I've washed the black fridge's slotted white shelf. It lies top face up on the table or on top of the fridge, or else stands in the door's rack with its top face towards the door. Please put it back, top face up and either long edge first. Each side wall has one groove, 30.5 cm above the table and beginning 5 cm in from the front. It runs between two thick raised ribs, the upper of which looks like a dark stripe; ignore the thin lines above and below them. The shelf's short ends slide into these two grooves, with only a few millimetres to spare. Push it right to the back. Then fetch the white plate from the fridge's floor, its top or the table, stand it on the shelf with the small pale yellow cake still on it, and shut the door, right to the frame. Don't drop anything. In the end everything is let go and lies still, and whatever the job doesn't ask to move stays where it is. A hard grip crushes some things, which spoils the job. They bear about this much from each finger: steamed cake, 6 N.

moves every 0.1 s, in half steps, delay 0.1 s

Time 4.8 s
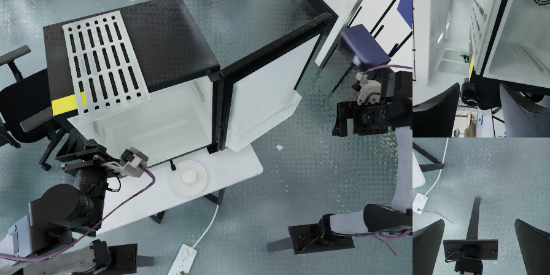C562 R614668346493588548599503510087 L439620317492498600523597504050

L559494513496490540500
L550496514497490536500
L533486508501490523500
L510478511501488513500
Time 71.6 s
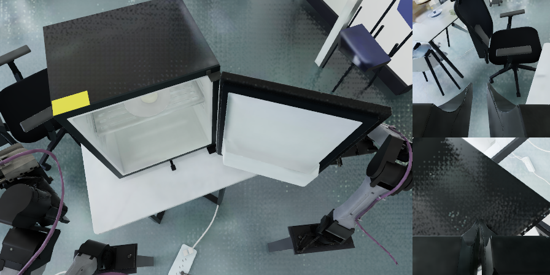C562 R604715338412547504540577451000 L382642308425498566563526573017

R459476416509488496500
R451476414509486496500
R448476417509486496500
R444476420509486496500
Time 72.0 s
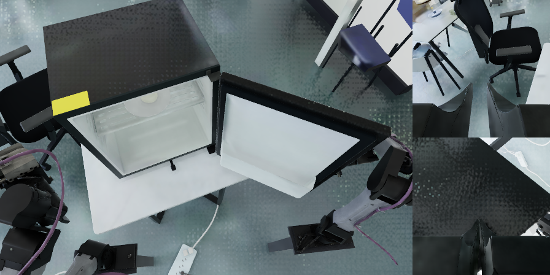C562 R598712325414550499545577455000 L382642308425498566563526573017

R439478423509486498500
R436478426507488498500
R433476430504490499500
R430474433504492501500
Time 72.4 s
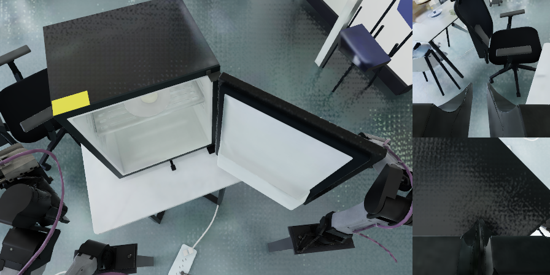C562 R589709315416554493553577465000 L382642308425498566563526573017

R429474437501494502500
R424472440500498506500
R419472443498500508500
R419470443494500509500
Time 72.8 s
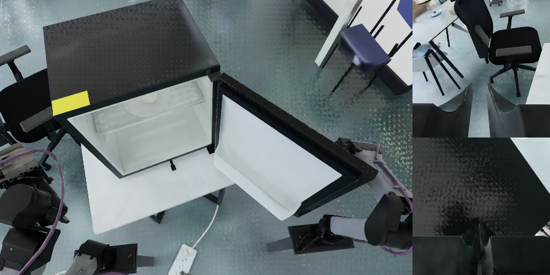C562 R578707306420558490559577476000 L382642308425498566563526573017

R417466444489502510500
R415468446485504509500
R419470445482504508500
R421472443476506506500
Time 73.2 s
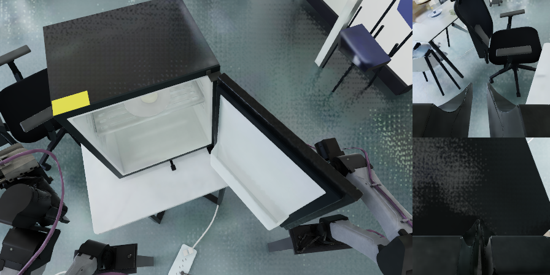C562 R564703301419558490559580489000 L382642308425498566563526573017

R424478450475506502500
R429484454476508498500
R431490464479510495500
R431494472483510494500
